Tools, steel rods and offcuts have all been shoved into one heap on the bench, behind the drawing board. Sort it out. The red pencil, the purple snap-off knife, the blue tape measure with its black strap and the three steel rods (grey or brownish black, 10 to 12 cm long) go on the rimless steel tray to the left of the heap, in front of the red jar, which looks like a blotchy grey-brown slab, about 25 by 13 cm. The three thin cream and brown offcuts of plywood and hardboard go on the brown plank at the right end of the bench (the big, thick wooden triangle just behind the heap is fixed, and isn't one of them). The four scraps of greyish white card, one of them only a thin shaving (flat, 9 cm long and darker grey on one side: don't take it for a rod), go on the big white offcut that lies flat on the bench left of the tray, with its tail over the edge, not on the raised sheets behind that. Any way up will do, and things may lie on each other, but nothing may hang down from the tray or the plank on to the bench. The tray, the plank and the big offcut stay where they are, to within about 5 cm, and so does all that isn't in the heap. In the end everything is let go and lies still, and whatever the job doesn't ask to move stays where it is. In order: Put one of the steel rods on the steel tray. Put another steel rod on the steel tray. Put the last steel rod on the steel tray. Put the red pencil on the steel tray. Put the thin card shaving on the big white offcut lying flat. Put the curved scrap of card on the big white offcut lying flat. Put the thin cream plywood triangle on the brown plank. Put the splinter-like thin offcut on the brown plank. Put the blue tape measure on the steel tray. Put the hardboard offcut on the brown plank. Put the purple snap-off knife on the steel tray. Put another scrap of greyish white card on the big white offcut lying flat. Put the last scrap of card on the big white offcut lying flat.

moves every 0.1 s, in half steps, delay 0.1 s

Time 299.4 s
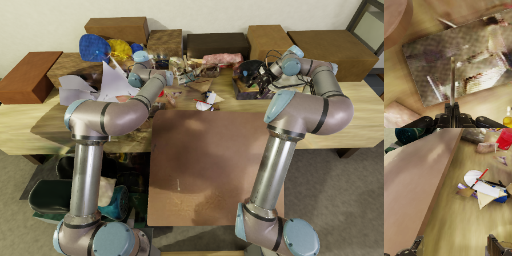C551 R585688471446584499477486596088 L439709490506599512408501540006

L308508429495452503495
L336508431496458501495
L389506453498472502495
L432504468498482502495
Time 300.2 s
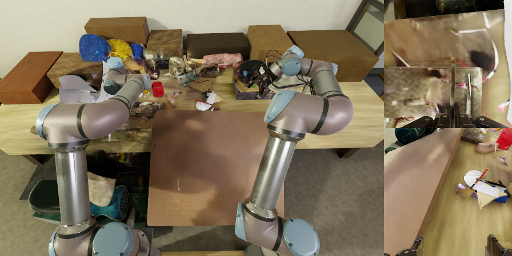C551 R585688471446584499477486596088 L403710478501599510400500509006

hold
hold
L497508508
L496516518
L493524525
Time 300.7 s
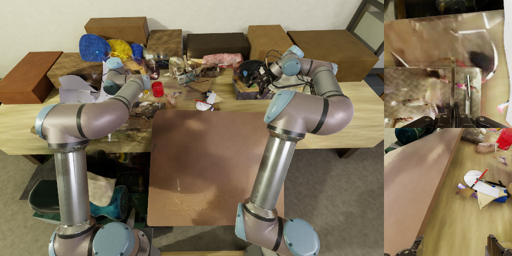C551 R585688471446584499477486596088 L403710477501599511400500509006

L494532531
L493534533
L494532531
L495532524
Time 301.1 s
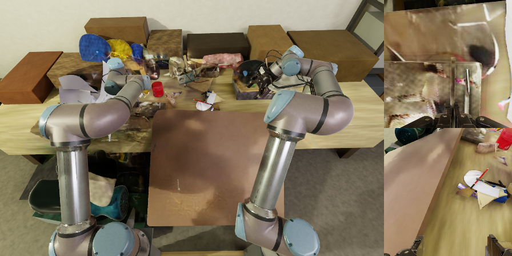C551 R585688471446584499477486596088 L402713481501599511400500509006

L496530516
L497526510
L497520506
L497514504500500500514
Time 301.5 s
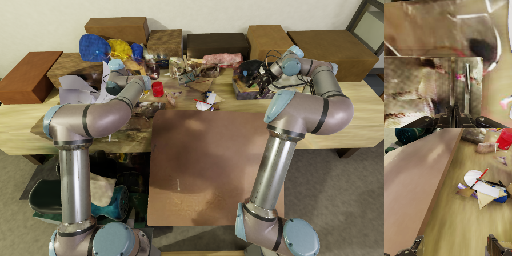C551 R585688471446584499477486596088 L402716483501599511400500509006

L498510502500500500511
L498508502500500500511
L498506502500500500511
L498506500498500500507
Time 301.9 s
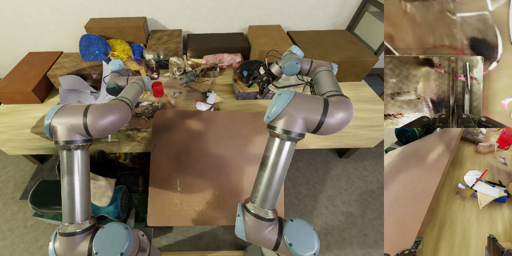C551 R585688471446584499477486596088 L402717483501599511400500509014

L498506500
L500506500
L500504500
L500504500
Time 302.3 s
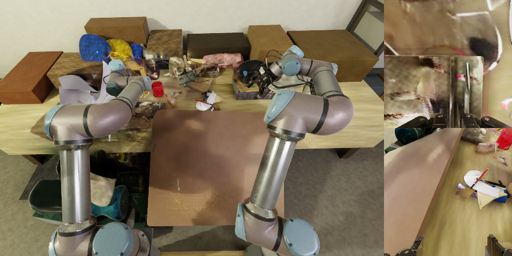C551 R585688471446584499477486596088 L402717483501599510400500509016

L500504500
hold
hold
hold
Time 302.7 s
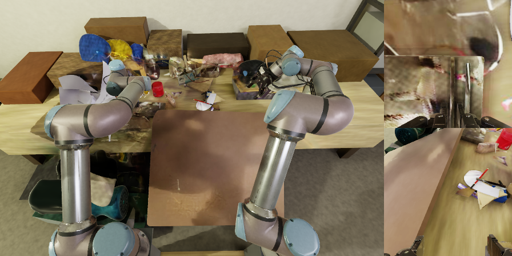C551 R585688471446584499477486596088 L402718483501600510400500509016

L498488500
L498476500
L498464500
L498452500502500500540
L500444502502500500540
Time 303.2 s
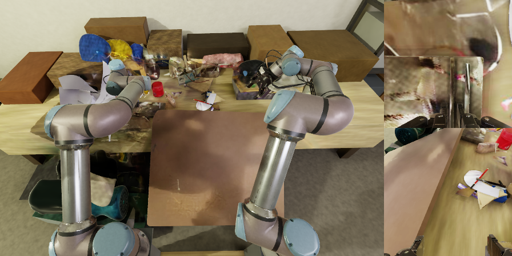C551 R585688471446584499477486596088 L402717483501600509400500509016

L500446502502500500540
L500456502502500500540
L500468502502500500540
L500478500502500500540
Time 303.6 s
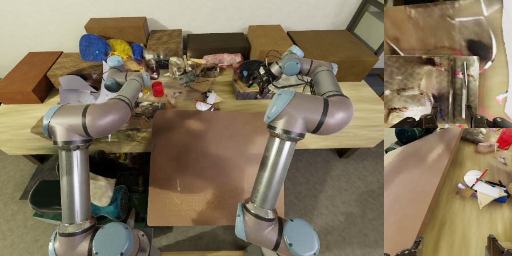C551 R585688471446584499477486596088 L402711483501600510400500509046

L500486500500500500534
L500490500500500500532
L500492500500500500527
L500492500500500500515
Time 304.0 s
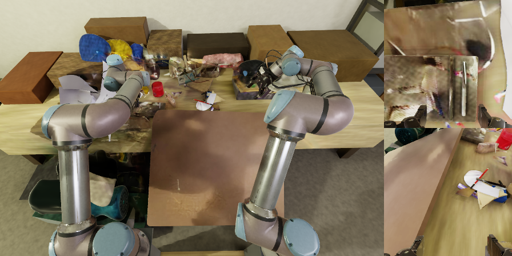C551 R585688471446584499477486596088 L402710483501600510400500509078

L500494500
L500494500
L500496500
L500496500
L500496500
L500496500
L500496500
L500496500
L500496500
hold
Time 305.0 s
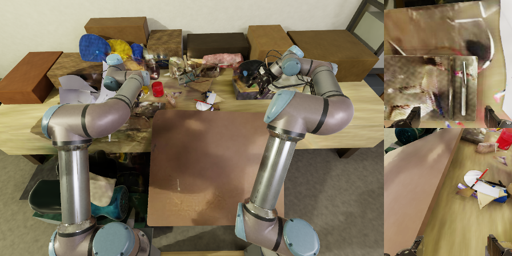C551 R585688471446584499477486596088 L402709483501600510400500509087

hold
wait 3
L525502509
L592504533502500502500
L696506561504498503500
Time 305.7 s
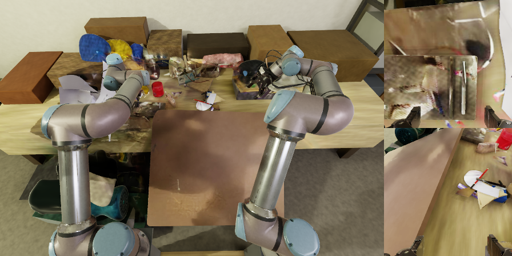C551 R585688471446584499477486596088 L402709483501599510400500509087

L814510583508496503500
L779510571506496503500
L715508550506496503500
L775510542506496501500
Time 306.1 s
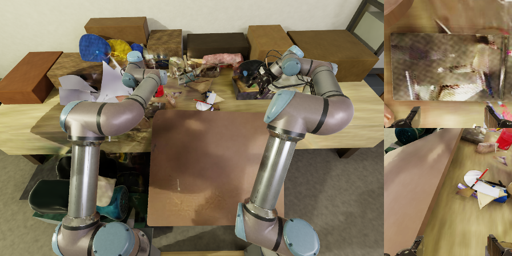C551 R585688471446584499477486596088 L430709492500599512400499508087

L712510529
L814512523508496499500
L753510512506498501500
L829512497508496499500
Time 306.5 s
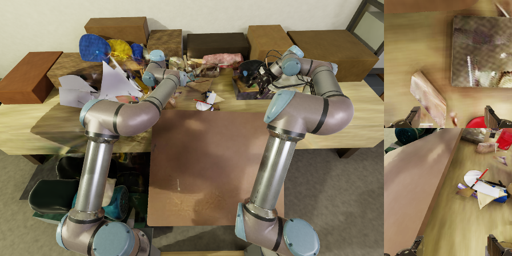C551 R585688471446584499477486596088 L455710496500599514400499506087

L756510491506498499500
L802512473508496497500
L728510475506498499500
L739510462506496497500
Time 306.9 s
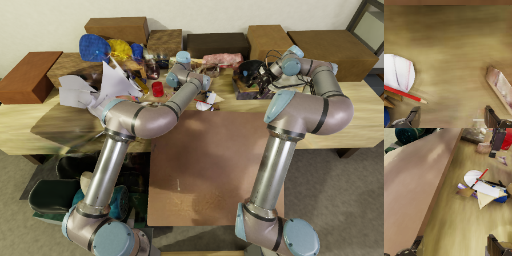C551 R585688471446584499477486596088 L493711495500598518400499505087

L703510463504498499500
L649508470
L598506479
L554506489
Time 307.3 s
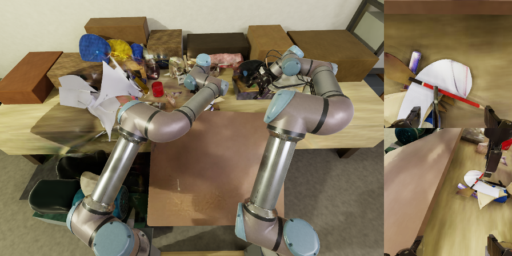C551 R585688471446584499477486596088 L518711491500598520400500504087

L527504494
L512504498
L506504499
L504504501
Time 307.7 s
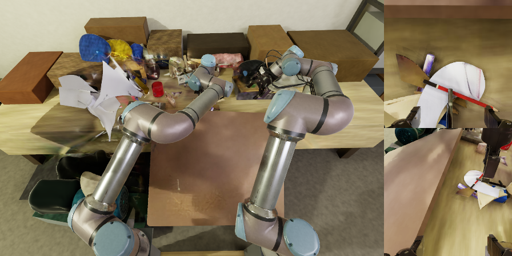C551 R585688471446584499477486596088 L523712490501598520400500504087

L502504500
L502504500
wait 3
L501506496494498499460
L501508492488498500460
L500510488482498500460
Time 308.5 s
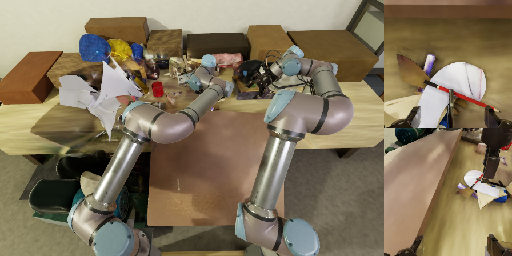C551 R585688471446584499477486596088 L523712490500598520400500504087

L500512488476498501490
L498512486474498500460
L498512486472498500460
L498518488480498501468
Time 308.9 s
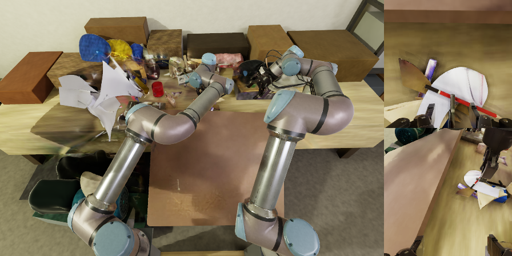C551 R585688471446584499477486596088 L523713489500599511400500503049

L497524492486500500470
L497526495492500501476
L498528498496500499487
L498524500
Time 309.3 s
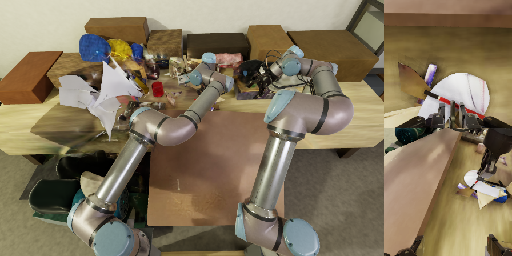C551 R585688471446584499477486596088 L523716488500600504400500503020

L498522500
L498518500
L496516499
L498510500
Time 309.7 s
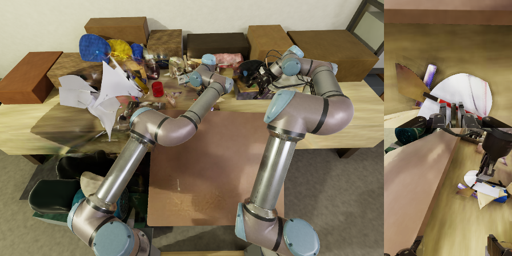C551 R585688471446584499477486596088 L523718488500600504400500503018

L498506500
L498504500500500500482
L498504500500500500482
L498504500500500500482
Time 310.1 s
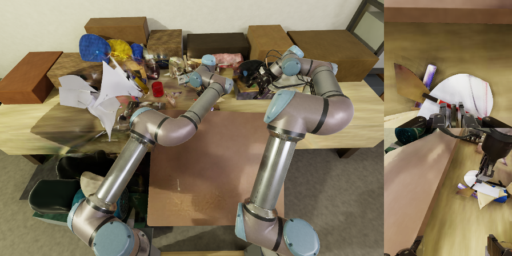C551 R585688471446584499477486596088 L523719488500600504400500503018

hold
L498500502500500500490
L498500500500500500493
L498500500500500500493
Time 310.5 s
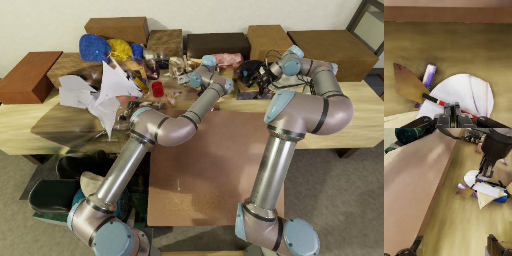C551 R585688471446584499477486596088 L523719488500600504400500502008

L498500500500500500493
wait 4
L496486499
L496474497
L496464497
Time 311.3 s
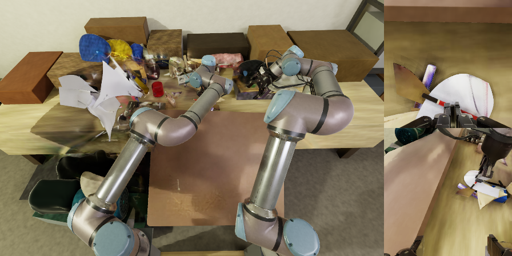C551 R585688471446584499477486596088 L523719487500600504400500502008

L496452497
L498450500
L493454491
L490458483
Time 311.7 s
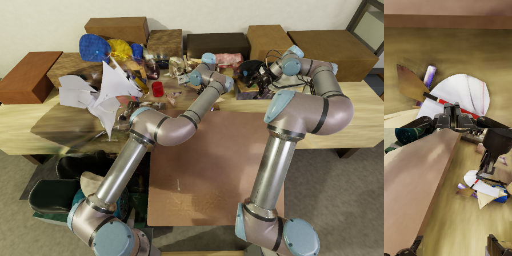C551 R585688471446584499477486596088 L523716487500600503400500503008

L487460474
L484466468
L486470468
L491478475
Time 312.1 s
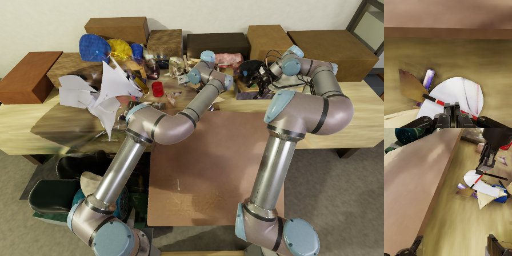C551 R585688471446584499477486596088 L521711484500600503400500502008

L494484483
L497488492
L499492496
L500492498
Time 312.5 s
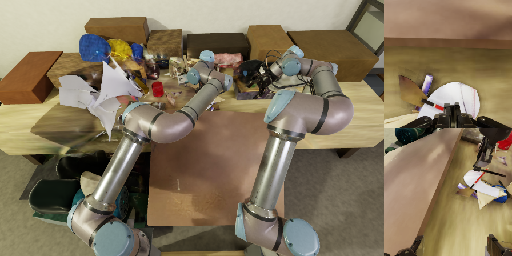C551 R585688471446584499477486596088 L521710482500600503400500502008

L500494500
L500494500
L500494500
L500494500
L500494500
L500494500
L500496500
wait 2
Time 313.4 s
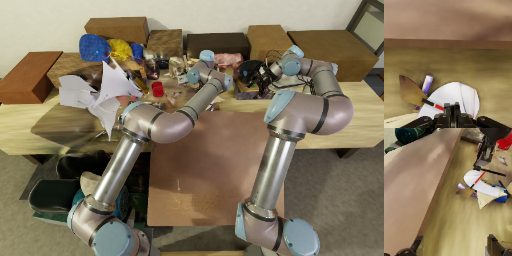C551 R585688471446584499477486596088 L521709482500600503400500502008

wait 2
L473498506
L401492519498502500493
L294484528
L175478528496506501493
L214480521
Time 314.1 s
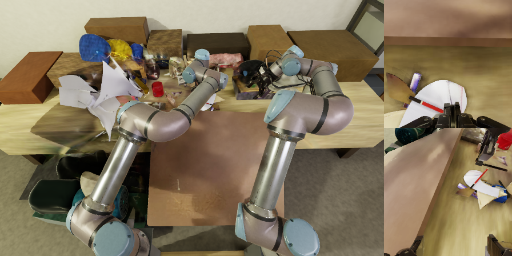C551 R585688471446584499477486596088 L510708484500600503400500503008

L283486511
L231484491
L294490488
L201486461498504500493
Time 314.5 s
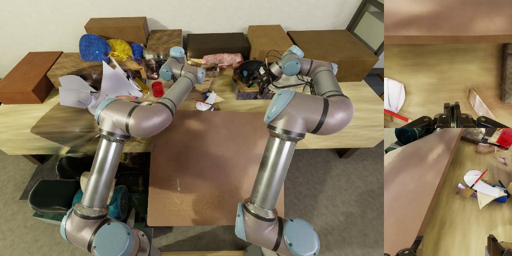C551 R585688471446584499477486596088 L478706485499600502400499505008

L263490463
L198488432498506500493
L270490442
L235492413498504500493
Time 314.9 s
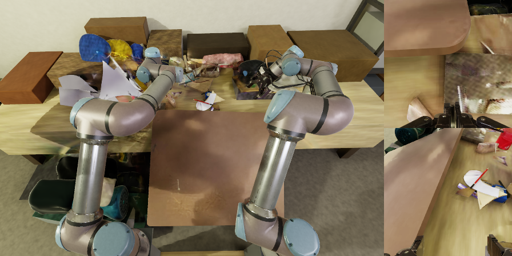C551 R585688471446584499477486596088 L446704481499600501400499507008

L304494431
L298496416498504500493
L333496425
L377498443
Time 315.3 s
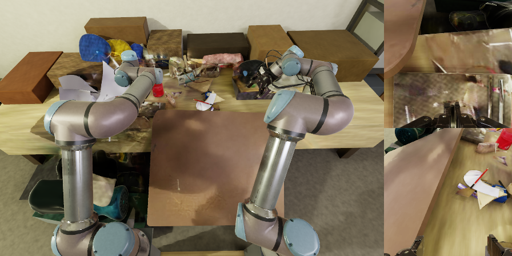C551 R585688471446584499477486596088 L419703472500600501400499508008

L421498461
L457500478
L479500489
L489500494
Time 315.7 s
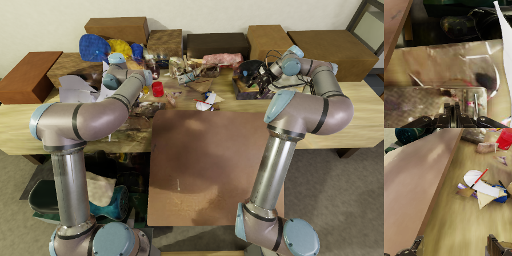C551 R585688471446584499477486596088 L407703467500600500400499509008

L494500497
hold
hold
hold
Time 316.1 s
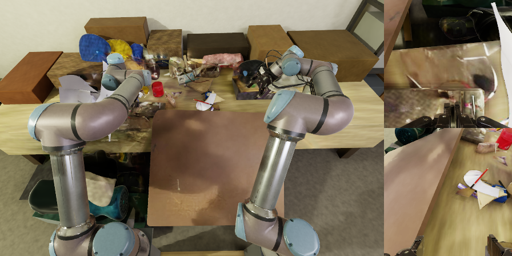C551 R585688471446584499477486596088 L406703466500600500400500509008

hold
L502512500
L502524500
L502536500
L502546500
L502546500
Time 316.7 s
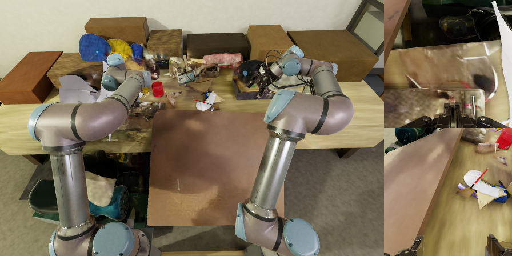C551 R585688471446584499477486596088 L406704466500600501400500509008

L502546500
L502548500
L502550500
L502550500
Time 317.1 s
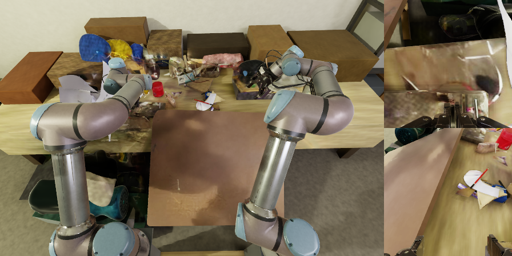C551 R585688471446584499477486596088 L406710466500600501400500509008

L502546500
L502542500
L502538498
L502530498
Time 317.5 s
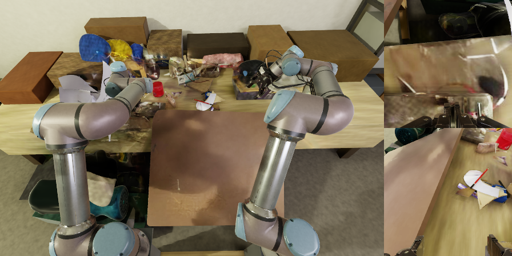C551 R585688471446584499477486596088 L406715466500600501400500509008

L502524498
L502518500498500500514
L502512500498500500511
L502510500498500500511
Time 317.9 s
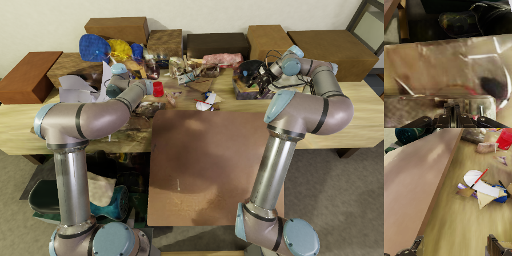C551 R585688471446584499477486596088 L406717466500600500400500509008

L502506500498500500511
L502504500500500500508
hold
hold
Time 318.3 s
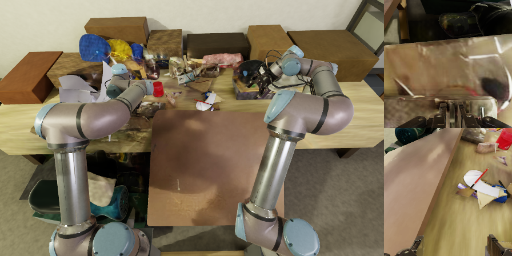C551 R585688471446584499477486596088 L406718466500600500400500509019

hold
hold
hold
hold
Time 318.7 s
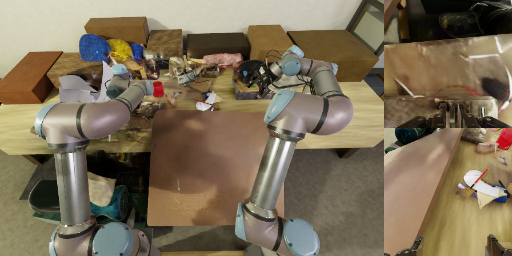C551 R585688471446584499477486596088 L406718466500600500400500509019

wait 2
L500486502
L498474502
L498462502
L500452502500500500540
L500448502500500500540
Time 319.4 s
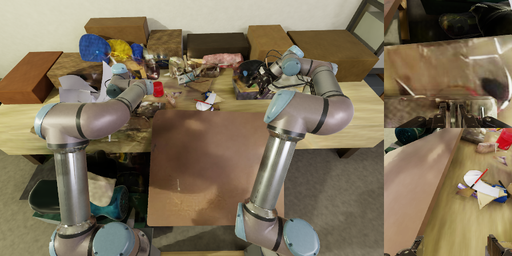C551 R585688471446584499477486596088 L407717466500600500400500509019

L500448502500500500540
L500460502500500500540
L500472502500500500540
L500482502500500500540
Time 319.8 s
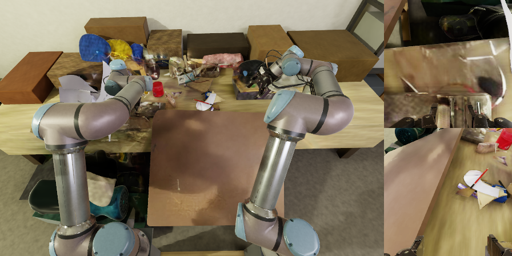C551 R585688471446584499477486596088 L407711466500600499400500509049

L500488502500500500532
L500492502500500500529
L500496502502500500524
L500498502502500500512
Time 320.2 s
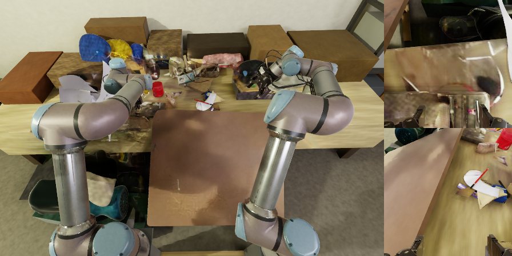C551 R585688471446584499477486596088 L407710466500600499400500509080

hold
hold
hold
hold
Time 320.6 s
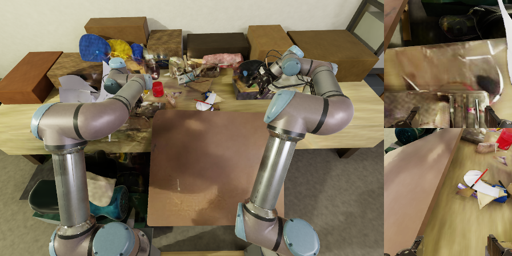C551 R585688471446584499477486596088 L407709466500600500400500509088

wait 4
L502500502
L511500508500496500500
L524500517500490500500
L543498528500484502500
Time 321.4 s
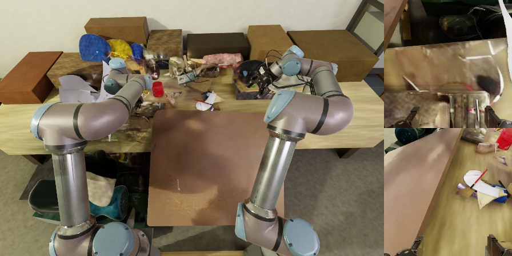C551 R585688471446584499477486596088 L407709466500600500400500509088

L561502541500476502500
L580502551502470502500
L599502560503464505500
L618502567503458505500
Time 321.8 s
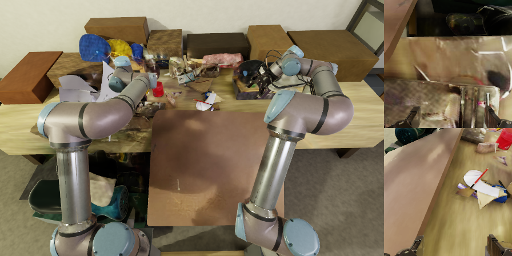C551 R585688471446584499477486596088 L413709471499600501400499500088

L636502571503452505500
L651504573505448505500
L666504573505444505500
L676506569507442505500
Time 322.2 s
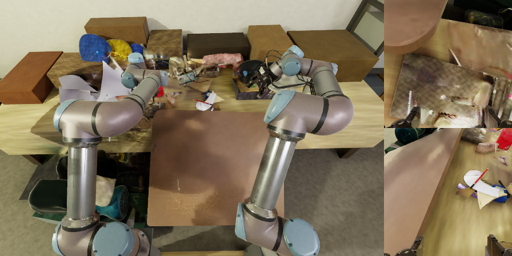C551 R585688471446584499477486596088 L429709479497600502402497481088

L687506566508440503500
L696506559510438503500
L703508552510436503500
L706508544512436502500
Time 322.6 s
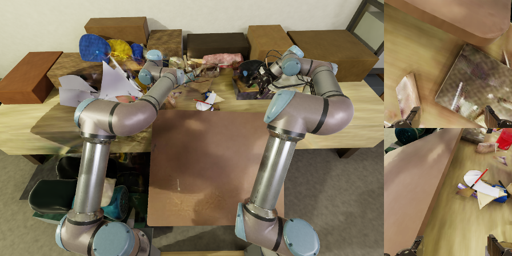C551 R585688471446584499477486596088 L451709487494600504410496457088

L707510534512436502500
L704510526512438500500
L700510517512440500500
L692510510510444499500
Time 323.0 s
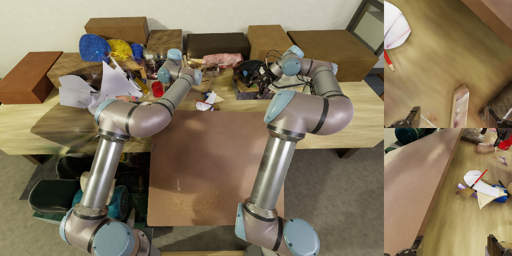C551 R585688471446584499477486596088 L475710492492599507424499435088

L681510505510446497500
L668510499510450497500
L652510495510454497500
L635510490508460497500
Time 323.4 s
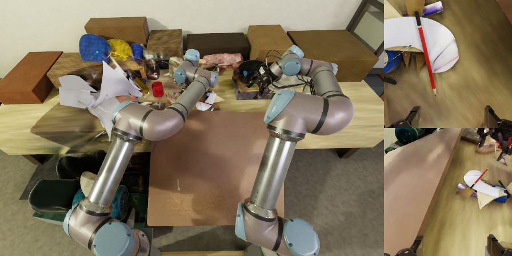C551 R585688471446584499477486596088 L495711493491599510439502421088

L614510489506466499500
L590508490506474499500
L566508491504482499500
L541506494502488498500
